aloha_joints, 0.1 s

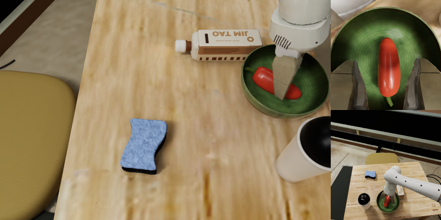R joints -31 62 85 89 -45 89 -94, 414 -45 73, -24 12 -96, 49 87 -1, 92. Camera 661 308 559, 2 -47 -88, -100 -6 0
[-0.545, 1.084, 1.475, 1.556, -0.784, 1.548, -1.642, 0.89]

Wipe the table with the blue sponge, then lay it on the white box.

[-0.553, 1.001, 1.485, 1.547, -0.724, 1.562, -1.648, 0.89]
